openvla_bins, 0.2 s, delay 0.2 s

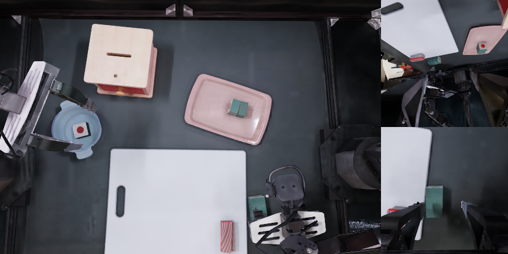R 196 200 642, -3 -5 100, 99 -13 2, 59. L -195 0 491, 55 28 79, 29 -95 14, 59. Camera 728, 4 -14 -99

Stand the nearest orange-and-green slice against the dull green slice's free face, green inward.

129 132 128 128 127 130 255 128 128 128 128 128 128 255
